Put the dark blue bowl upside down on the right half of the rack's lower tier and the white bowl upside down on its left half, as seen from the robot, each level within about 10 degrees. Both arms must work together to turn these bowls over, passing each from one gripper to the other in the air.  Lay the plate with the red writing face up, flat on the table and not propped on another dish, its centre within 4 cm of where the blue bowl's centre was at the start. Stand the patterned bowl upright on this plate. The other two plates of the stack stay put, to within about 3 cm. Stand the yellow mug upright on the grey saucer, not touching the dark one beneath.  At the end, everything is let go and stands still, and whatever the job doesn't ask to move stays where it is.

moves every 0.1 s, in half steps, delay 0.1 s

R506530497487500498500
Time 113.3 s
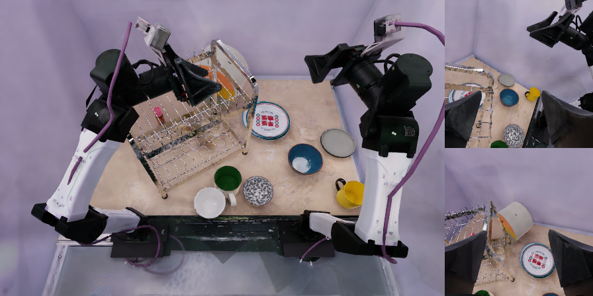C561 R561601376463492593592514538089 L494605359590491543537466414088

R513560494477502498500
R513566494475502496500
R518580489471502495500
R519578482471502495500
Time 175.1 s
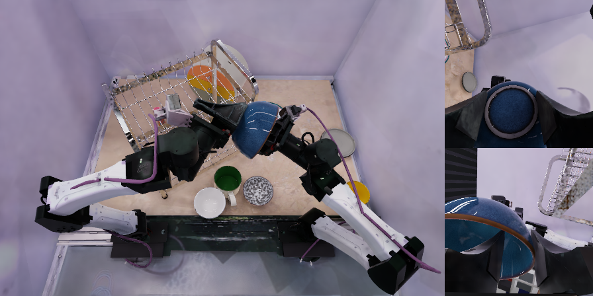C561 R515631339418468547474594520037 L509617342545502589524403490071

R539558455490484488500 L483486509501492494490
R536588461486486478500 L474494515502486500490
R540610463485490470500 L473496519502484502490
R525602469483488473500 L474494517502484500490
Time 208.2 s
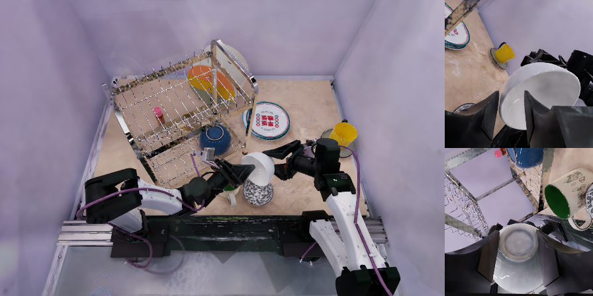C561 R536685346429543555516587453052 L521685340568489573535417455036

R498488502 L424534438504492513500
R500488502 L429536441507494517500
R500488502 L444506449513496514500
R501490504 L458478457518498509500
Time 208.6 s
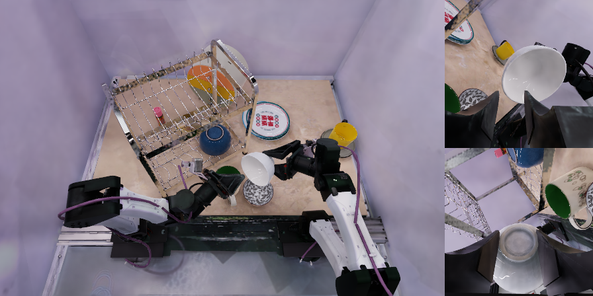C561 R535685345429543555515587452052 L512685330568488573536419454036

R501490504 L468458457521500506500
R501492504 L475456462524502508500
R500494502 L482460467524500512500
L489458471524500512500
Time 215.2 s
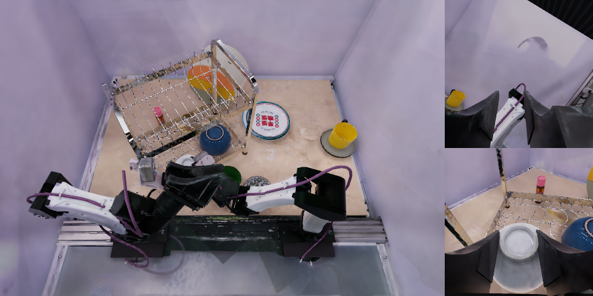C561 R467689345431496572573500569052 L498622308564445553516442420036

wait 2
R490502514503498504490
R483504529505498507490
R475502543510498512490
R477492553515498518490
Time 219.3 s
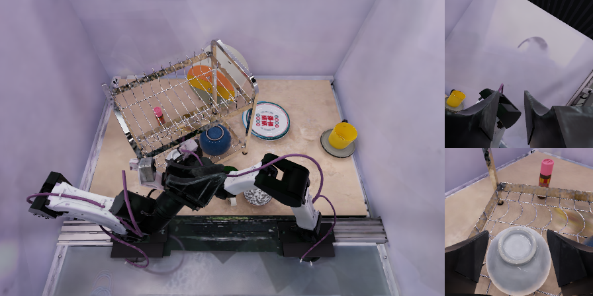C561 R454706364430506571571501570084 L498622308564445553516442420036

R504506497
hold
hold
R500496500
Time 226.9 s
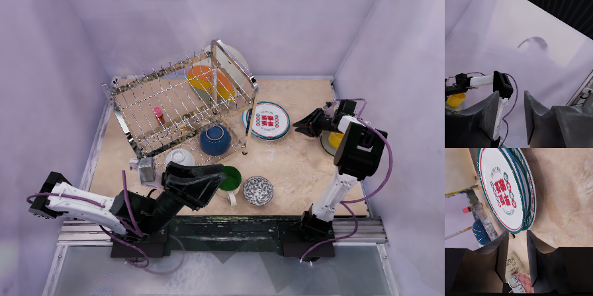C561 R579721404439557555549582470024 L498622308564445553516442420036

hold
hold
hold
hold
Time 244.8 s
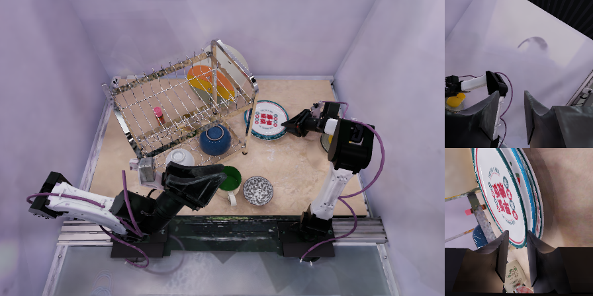C561 R569727409436553556545585472024 L498622308564445553516442420036

R489504504
R485506507
R485508509
R482510511
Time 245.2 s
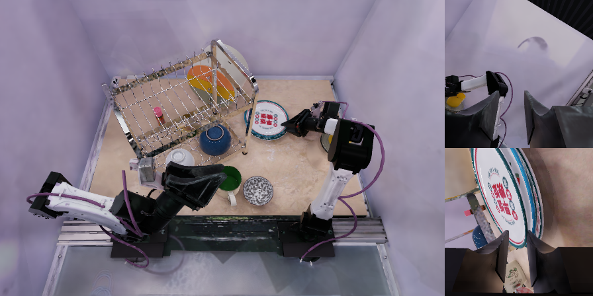C561 R569728409437554556545584471024 L498622308564445553516442420036

R478512514
R480510512
R481510509
R483508507
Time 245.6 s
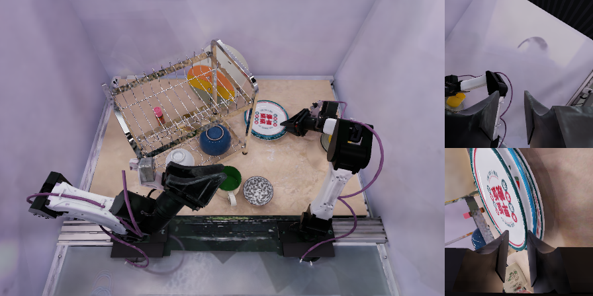C561 R568728410439555557547583470024 L498622308564445553516442420036

R485508505
R485508505
R485506505
R485508505
R485508505
R485508505
R485508505
R485508505
R485508505
R485508505
R481510505
R479512508
R475514508
R473516509
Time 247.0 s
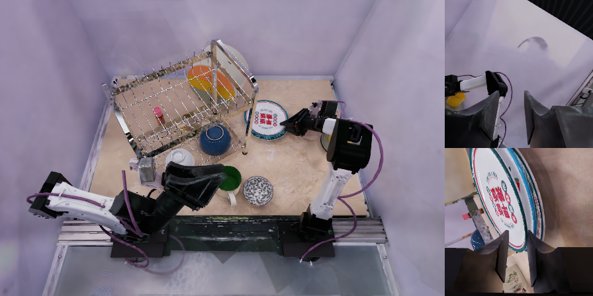C561 R568728410439556557548583470024 L498622308564445553516442420036

R475514508501496504500
R477514506501494506500
R478512504501494508500
R478512502501494508500
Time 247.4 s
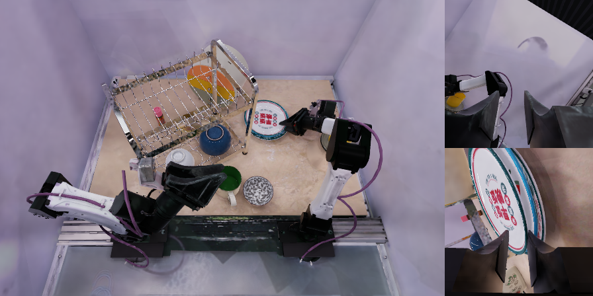C561 R567729411441556558548582470024 L498622308564445553516442420036

R478512502501494506500
R478512502501494506500
R478512502501494506500
R478512502501494506500
R480512501501494506500
R480512501501492506500
R480512500501492506500
R478512500501492506500
R480512500501492506500
R486508500501492506500
R494506499501492506500
R492506499501492506476
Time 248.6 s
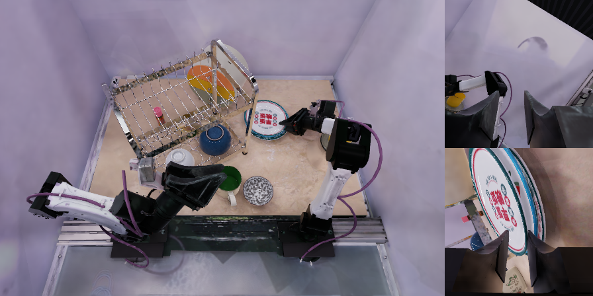C561 R567729411440556558548583470024 L498622308564445553516442420036

R492506499501492506476
R490502500503492506485
R486490500505492507495
R486490500505492507495
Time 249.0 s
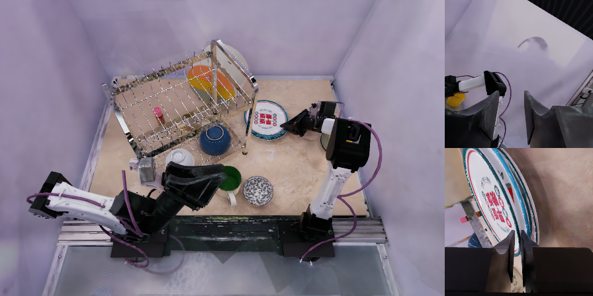C561 R568731411441557557548582468006 L498622308564445553516442420036

R486492500505492507495
R490474500505494505495
R494456499505494505495
R497430496505494505495
R501404494503494506495
R501406496505496505495
R497408496507496507495
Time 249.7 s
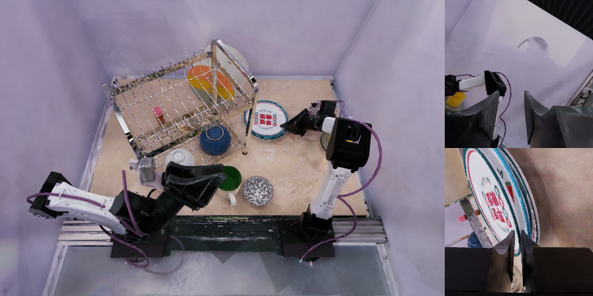C561 R568730410440560554550580466006 L498622308564445553516442420036

R496414503512498508495
R495416509516498507495
R496416513516498509495
R496416513516498509495
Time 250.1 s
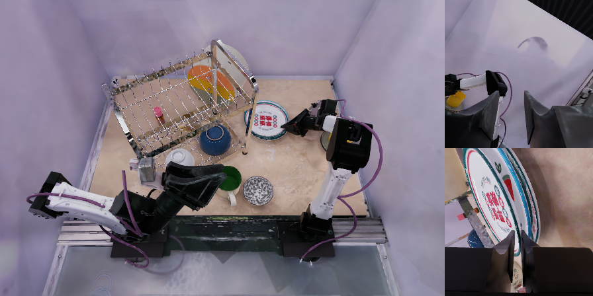C561 R568729408440561552550579465006 L498622308564445553516442420036

R496418515518498509495
R497424519519498507495
R497434519519498507495
R495448517516496507495
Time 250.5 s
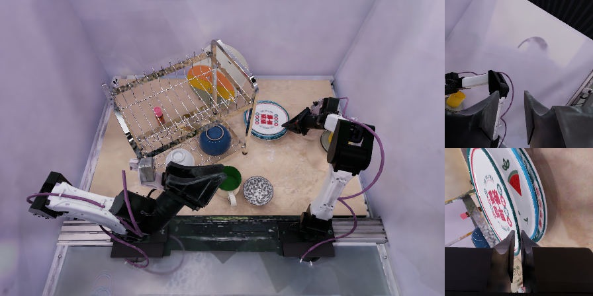C561 R569723409441560554550580466006 L498622308564445553516442420036

R490466512512496508495
R489484506507494507495
R492496501505496505495
R494502501
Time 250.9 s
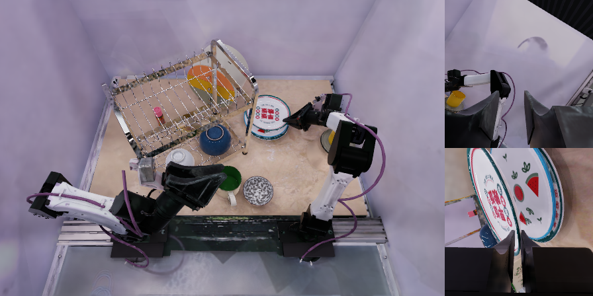C561 R568719410438556556547583470006 L498622308564445553516442420036

R498504502
R498508500
R500510498
R499512496
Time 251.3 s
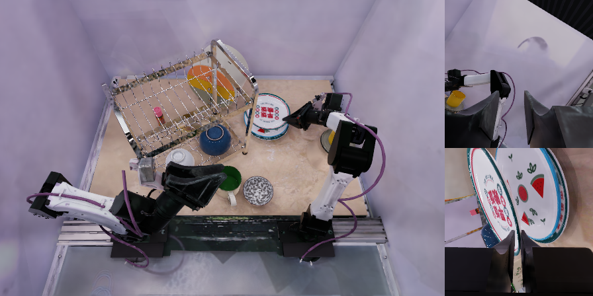C561 R568718411438554557547584473006 L498622308564445553516442420036

R499512496
R499512496
R499512496
R501512496
R513500471495504497495
R525488447493508495495
R536474425495512495495
R544452417499516492495
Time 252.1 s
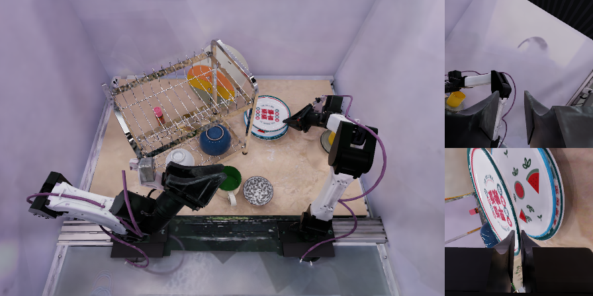C561 R569719405438555556546583468006 L498622308564445553516442420036

R543444423503516491495
R541454422505516491495
R540474416501514492495
R539490412495514493495
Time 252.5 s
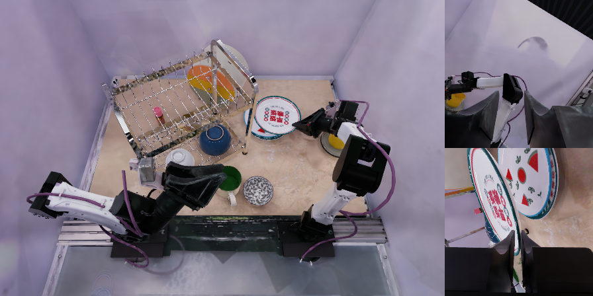C561 R576708395445553564545584469006 L498622308564445553516442420036

R541500410495516495495
R539502410495516497495
R535508409496516499495
R533514409496516501495
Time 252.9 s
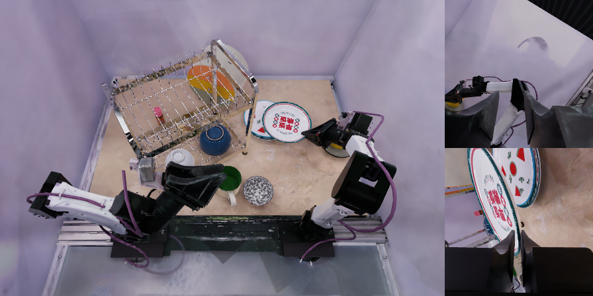C561 R584707382454555570543583464006 L498622308564445553516442420036

R531522409496514503495
R525524410496512503495
R523534413497514505495
R521540413499514504495
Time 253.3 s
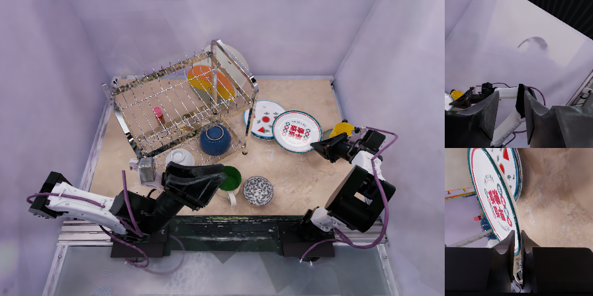C561 R591709371463555575540582460006 L498622308564445553516442420036

R518544418499514506495
R519554424499516504495
R518558430499516504495
R516558438499516504495
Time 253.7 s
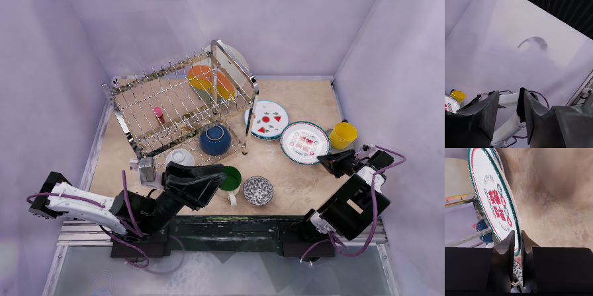C561 R596716359473555579534582455006 L498622308564445553516442420036

R507560456499510504495
R497556474501504504495
R489552484501500506495
R486542488499498508495
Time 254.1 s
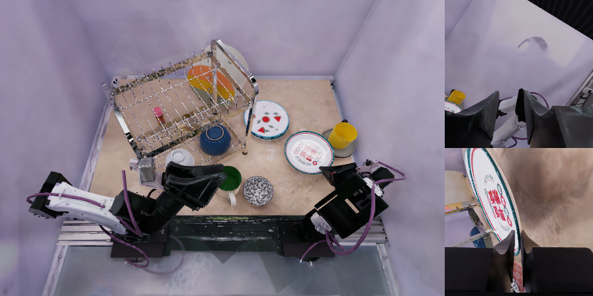C561 R599724354479556580532582452006 L498622308564445553516442420036

R484536491497496509495
R484532493497496509495
R482534491498496511495
R478536488496496513495
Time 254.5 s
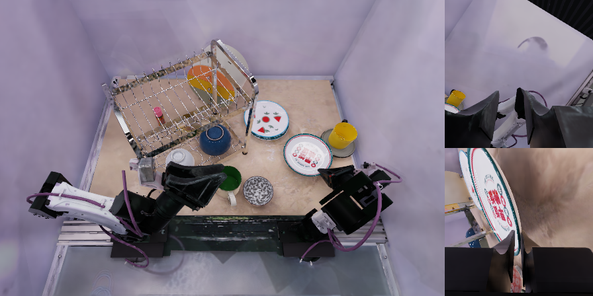C561 R599728354479556580532582452006 L498622308564445553516442420036

R478528488496496513495
R478524488496496513495
R478524488496498513495
R473528486495498515495
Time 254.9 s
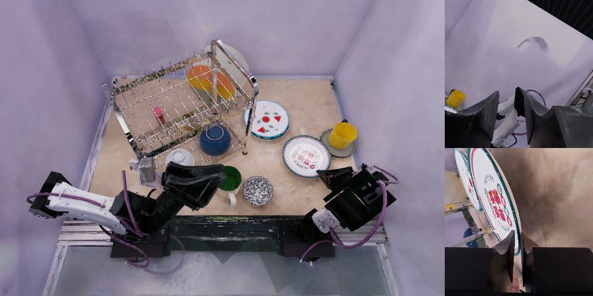C561 R599730354479556580532582452006 L498622308564445553516442420036

R471528485495498517495
R475522486495498515495
R478516488496498515495
R478514490496498513495
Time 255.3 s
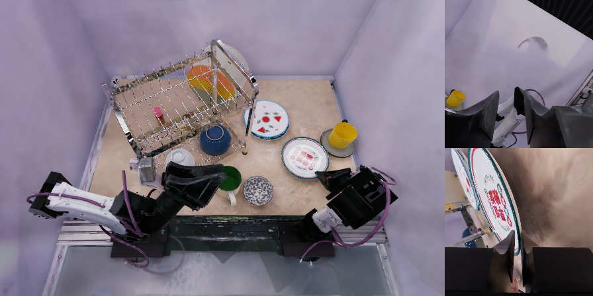C561 R598732353478556580531582451006 L498622308564445553516442420036

R478514488496498515495
R478514488495496515495
R478512488496496515495
R482506491496498511495
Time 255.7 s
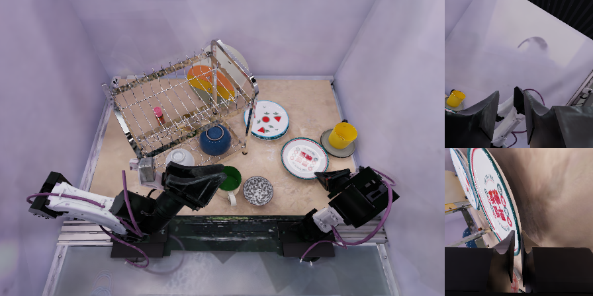C561 R597733352476556579528582450006 L498622308564445553516442420036

R487500494499498506495
R491498497
R493498497
hold
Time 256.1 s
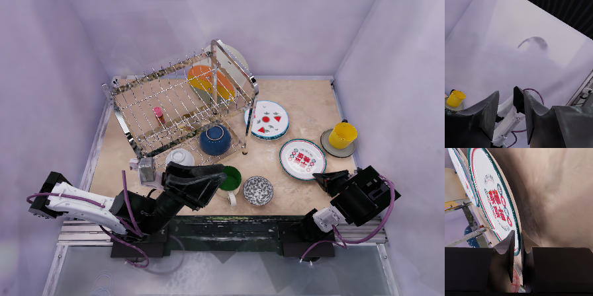C561 R596733352474556579526583450006 L498622308564445553516442420036

hold
hold
hold
hold
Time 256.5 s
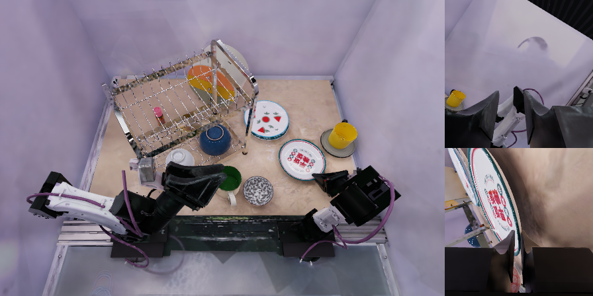C561 R595733351473556578525583450006 L498622308564445553516442420036

R502500502
R502502502
R502502502500500498516
R502502502500500498516
R504504501500500498514
R510512498495502495500
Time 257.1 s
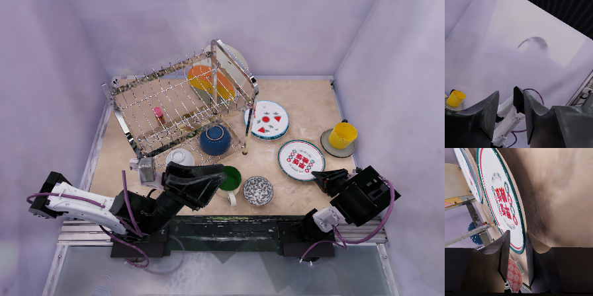C561 R594732352471552580524585453021 L498622308564445553516442420036

R512516498493504493500
R514516498491504493500
R511516496491504493500
R504512485489502496500
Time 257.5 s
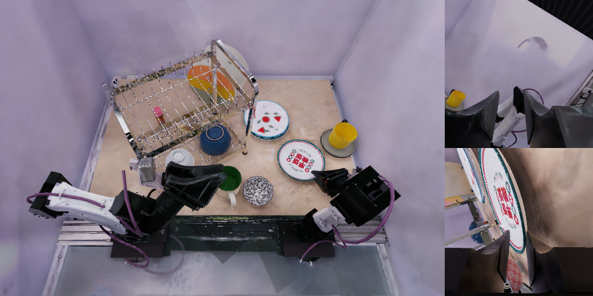C561 R594732352471552580525585453021 L498622308564445553516442420036

R498508476490498500500
R497500472490498500506
R497492472494498501506
R502484477496496499508
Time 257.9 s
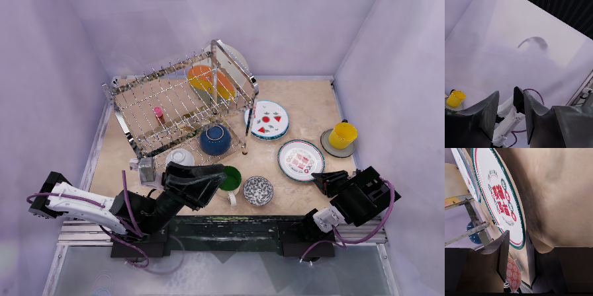C561 R594733349471555578524583450026 L498622308564445553516442420036

R507482481
R509480482
R507480481
R513478483501500496500
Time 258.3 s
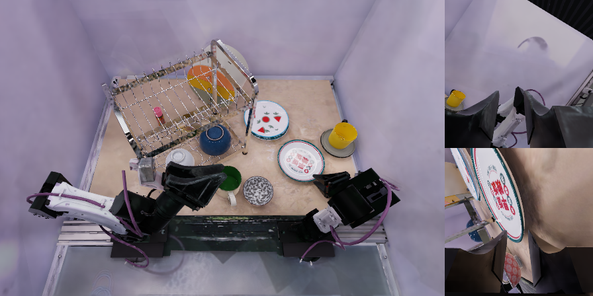C561 R595731346472556578524583450029 L498622308564445553516442420036

R520476488503502495500
R502454486495502505500
R482432481487502517500
R460418483473498511500
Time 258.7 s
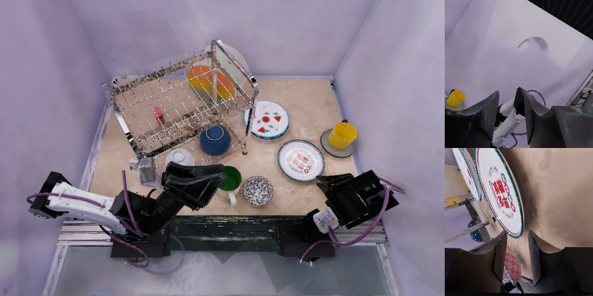C561 R597727345473556578523583449029 L498622308564445553516442420036

R446418481462494501500
R423440475452490494505
R409460469446490491505
R429486466451496496500
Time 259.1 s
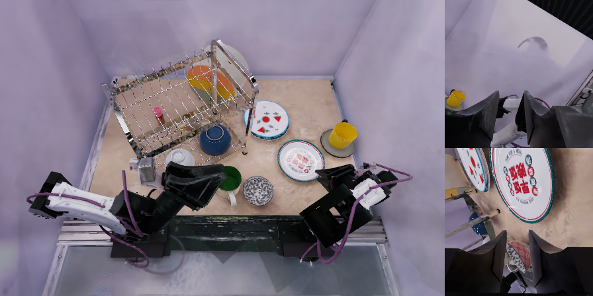C561 R588714344472566570535575443033 L498622308564445553516442420036

R432496459448500495507
R438496456448502491507
R446494461455500488505
R446488457460498483507
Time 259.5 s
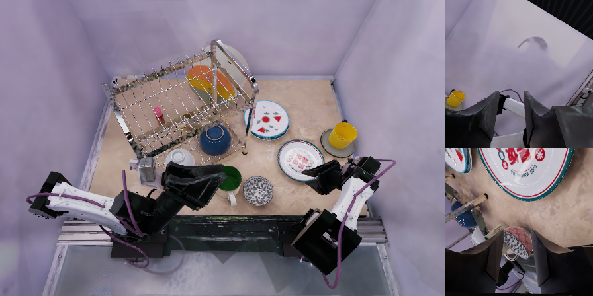C561 R574713340469578554543562435040 L498622308564445553516442420036

R449488454460500481507
R456492459464500482506
R453492453464500482507
R457492451466502480507
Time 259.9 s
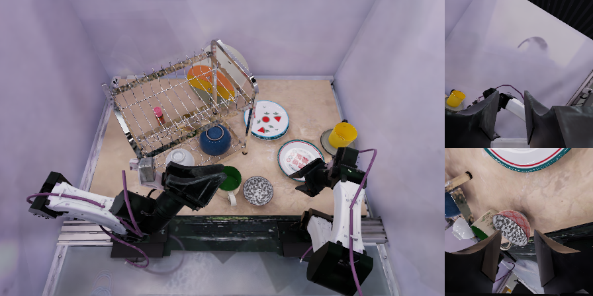C561 R565711335470586541553551432048 L498622308564445553516442420036

R470492458472504480505
R464490458476502480507
R468494459478504479507
R474494466482504481505
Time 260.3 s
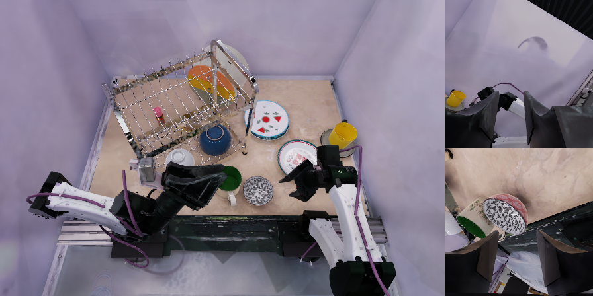C561 R555710328472592529562540432058 L498622308564445553516442420036

R477498474487502482500
R485502486491504483500
R482504489493498485500
R483502493496498487500
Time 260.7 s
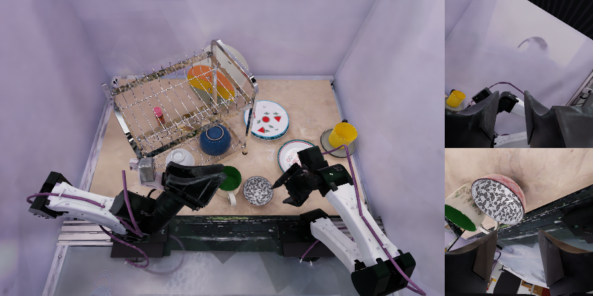C561 R548711322473594521568534435058 L498622308564445553516442420036

R494506499498502486500
R501508504500502486500
R503512508502502487500
R505514507500500488500
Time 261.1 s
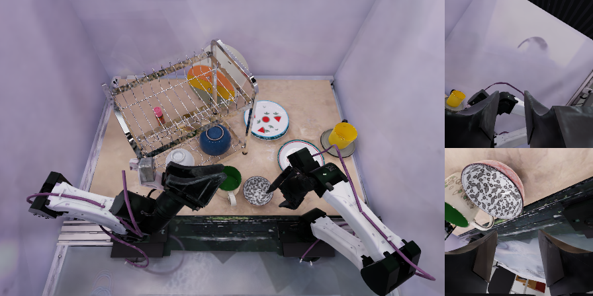C561 R546712320474595518570531436058 L498622308564445553516442420036

R507518503500500488500
R508522501498498486500
R508524499498498486500
R512524498498500486500
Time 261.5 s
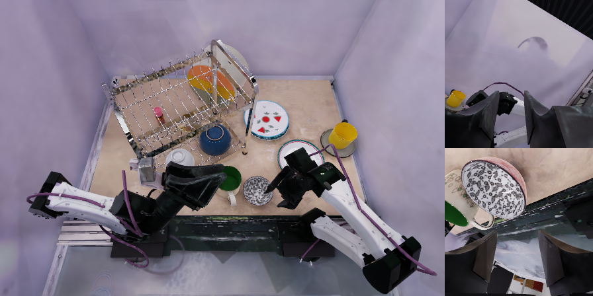C561 R544712320473595517572531438058 L498622308564445553516442420036

R514522500498502486500
R516518501500504486500
R517516503500504486500
R517516503500504486500
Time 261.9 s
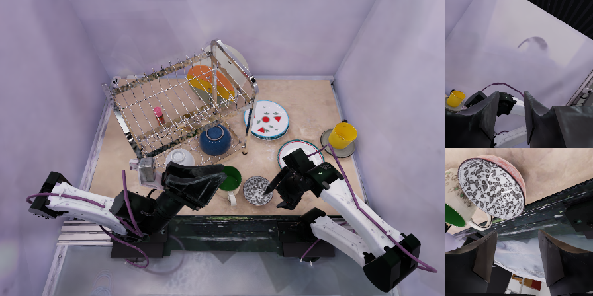C561 R544713320474595516573531438058 L498622308564445553516442420036

R517516503500504488500
R514514502500504488500
R512510500501502492500
R506504501
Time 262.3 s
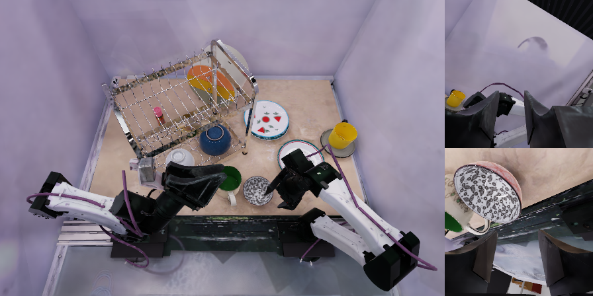C561 R546715320478596517573527438058 L498622308564445553516442420036

R504502501
hold
hold
hold
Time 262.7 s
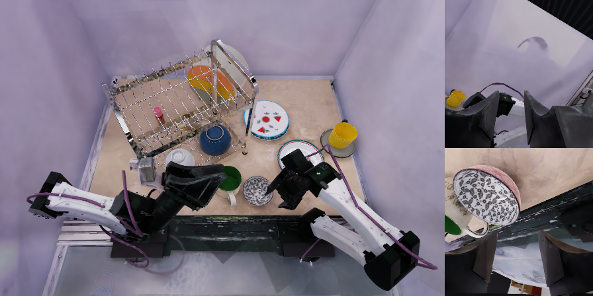C561 R546715320480596517573527437058 L498622308564445553516442420036

R491512508503502504500
R481526520507502507500
R477540520507502507500
R474544523507500507500
R474542523507500507500
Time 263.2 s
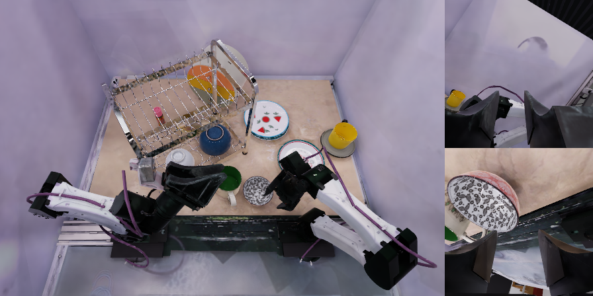C561 R545721321479596517573527437058 L498622308564445553516442420036

R476542525507500505500
R482542515505500503500
R490542504500498500500
R492526503
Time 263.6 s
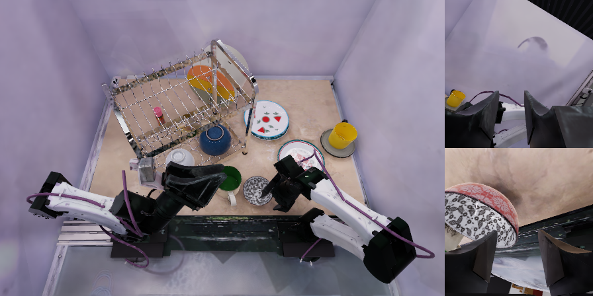C561 R544729321480597515573525437058 L498622308564445553516442420036

R493510505
R490498510505500503500
R491494508505500503500
R493496505505500503482
